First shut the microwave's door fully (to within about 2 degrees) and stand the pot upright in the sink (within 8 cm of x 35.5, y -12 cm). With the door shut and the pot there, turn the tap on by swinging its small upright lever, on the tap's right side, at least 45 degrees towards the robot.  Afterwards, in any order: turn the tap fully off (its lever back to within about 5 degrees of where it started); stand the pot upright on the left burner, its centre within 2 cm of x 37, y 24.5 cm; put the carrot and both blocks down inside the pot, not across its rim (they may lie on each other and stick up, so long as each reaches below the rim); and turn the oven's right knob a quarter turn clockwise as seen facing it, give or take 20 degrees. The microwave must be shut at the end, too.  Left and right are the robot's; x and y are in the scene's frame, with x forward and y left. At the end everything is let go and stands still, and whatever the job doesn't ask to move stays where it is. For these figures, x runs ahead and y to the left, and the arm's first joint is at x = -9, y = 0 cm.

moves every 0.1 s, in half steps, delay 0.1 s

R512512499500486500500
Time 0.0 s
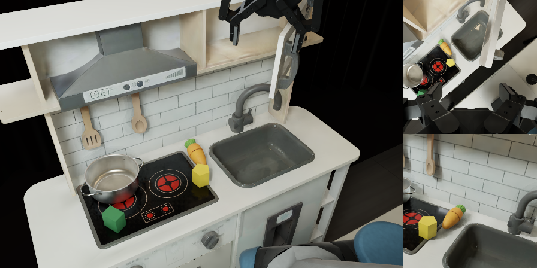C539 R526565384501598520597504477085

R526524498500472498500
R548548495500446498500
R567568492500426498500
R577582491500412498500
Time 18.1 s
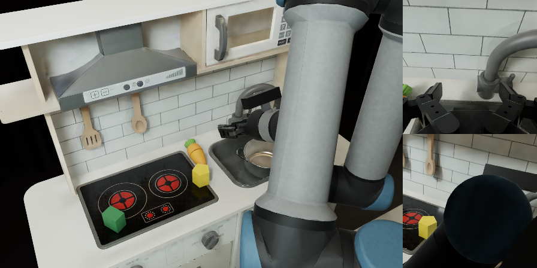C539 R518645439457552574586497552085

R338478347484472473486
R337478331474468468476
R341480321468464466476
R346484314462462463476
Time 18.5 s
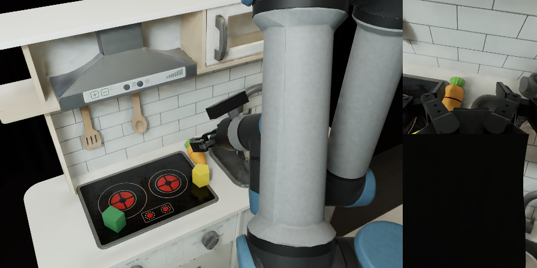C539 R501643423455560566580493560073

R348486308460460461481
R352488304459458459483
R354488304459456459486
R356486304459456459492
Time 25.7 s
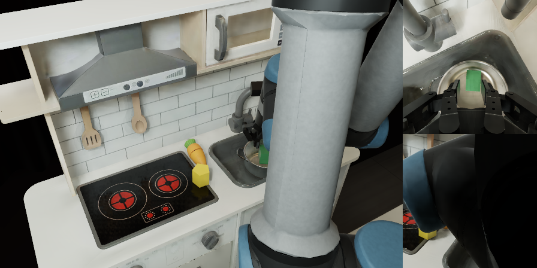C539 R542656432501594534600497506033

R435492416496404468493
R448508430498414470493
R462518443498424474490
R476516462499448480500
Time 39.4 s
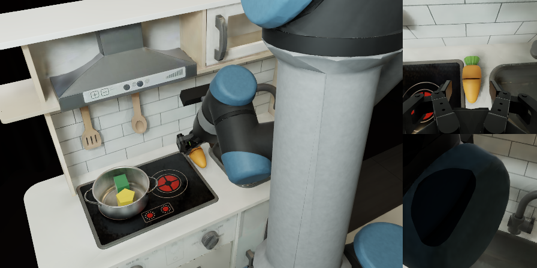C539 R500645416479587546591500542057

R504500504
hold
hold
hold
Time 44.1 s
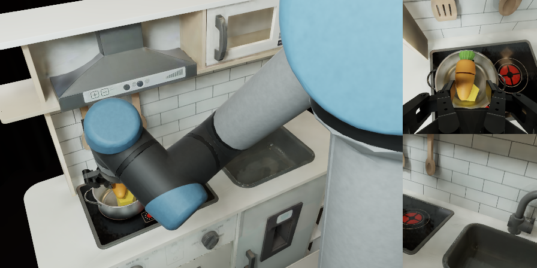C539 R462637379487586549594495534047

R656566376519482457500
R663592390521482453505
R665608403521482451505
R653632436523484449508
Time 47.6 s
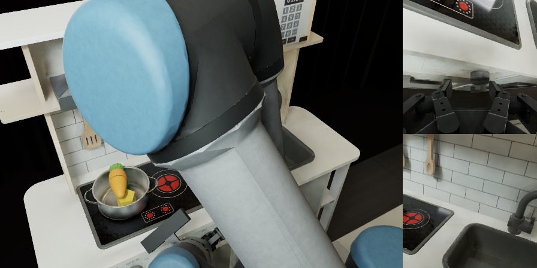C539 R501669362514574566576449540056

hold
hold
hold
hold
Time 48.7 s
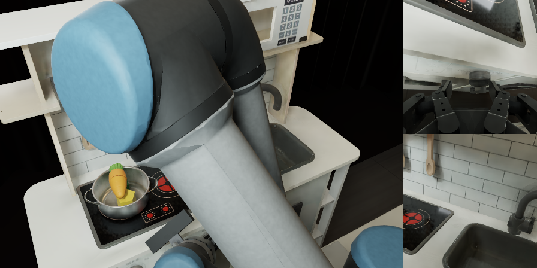C539 R503673364514574566576450541056

R520532507
R518532505
R516532505
R514532505
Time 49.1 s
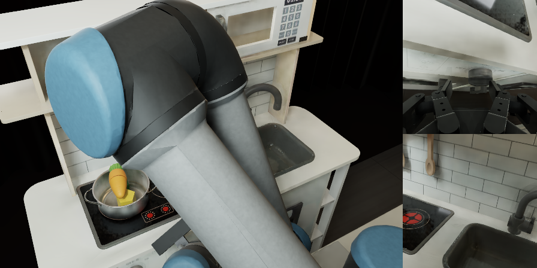C539 R505676366514574566576450541056

R510526503
R506518502
R504510500
R502506500
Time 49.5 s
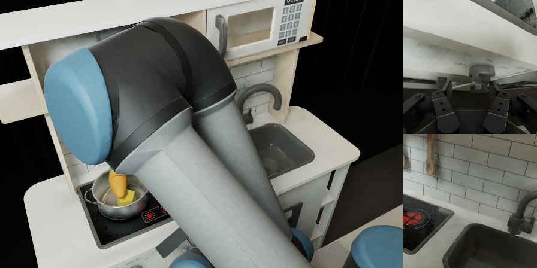C539 R506679366514574565576450541056

hold
hold
hold
hold
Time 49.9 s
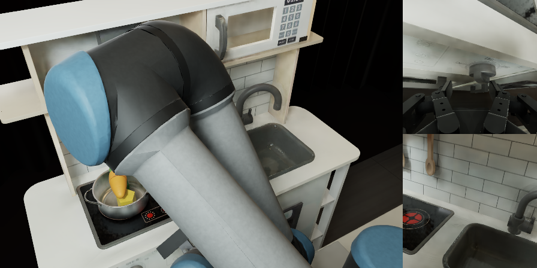C539 R506680366514574565576450541056

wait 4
R507484490
R513470479
R504440464500500502510
R495414454500500504510
R477386456499498514517
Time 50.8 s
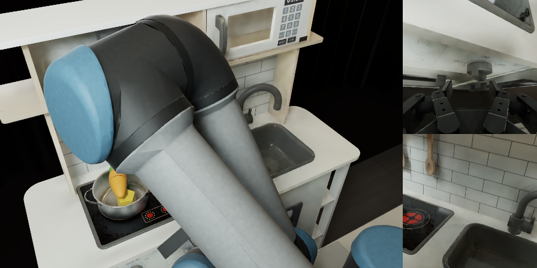C539 R506675364514575565577450541056

R462368461497498522517
R452356469496496530518
R448348473496494534515
R451362477496494532515
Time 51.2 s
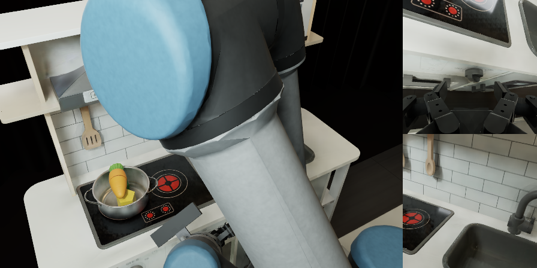C539 R502662360507576565580457542072

R457376479496494528512
R471412484497496520507
R481444489497498514500
R489468491499498508500
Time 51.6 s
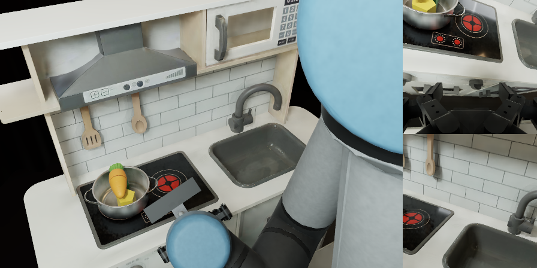C539 R496646358496577563584468544085

R494484496
R496492496
R498496498
hold
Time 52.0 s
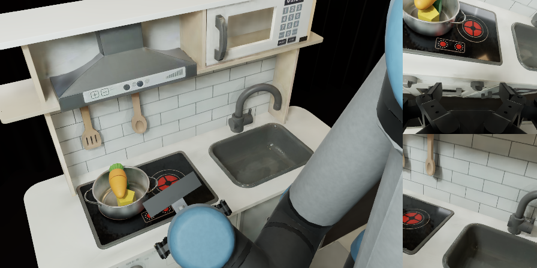C539 R496644357495577563584470544085

hold
hold
hold
hold
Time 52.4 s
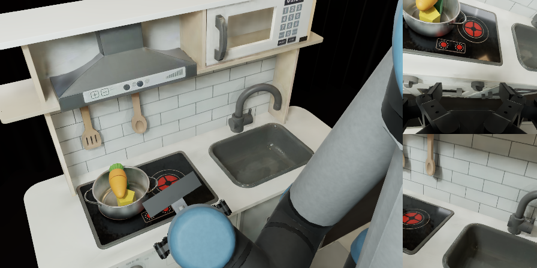C539 R496644357494577563584470545085

hold
hold
hold
hold
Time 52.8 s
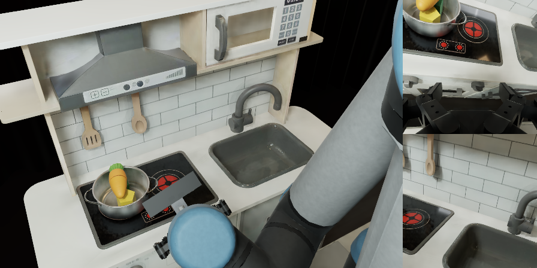C539 R495644357494577563584470545085

hold
hold
hold
hold
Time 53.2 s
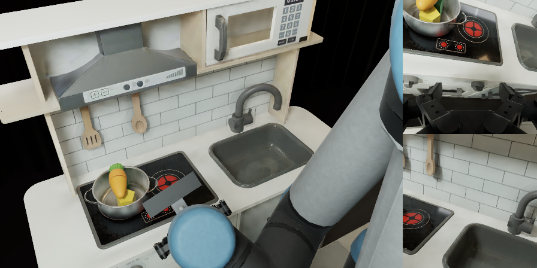C539 R496644357494577563584470545085

done
